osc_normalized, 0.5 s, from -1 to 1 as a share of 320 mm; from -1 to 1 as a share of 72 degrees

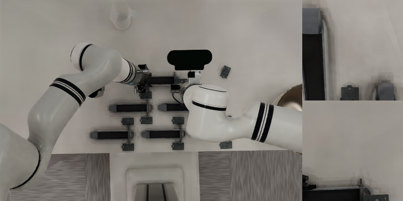R 358 -87 58, 21 -3 -98, 1 -100 4, 13. L 381 26 21, 0 -31 -95, 100 0 0, 30. Camera 295 20 720, 3 0 -100, -2 -100 0

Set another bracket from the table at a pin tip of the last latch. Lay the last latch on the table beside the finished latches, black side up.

[0.095, 0.037, 0.048, 0.001, -0.001, -0.001, 0.79, 0.001, 0.003, 0.002, -0.001, 0.001, 0.000, 1.00]
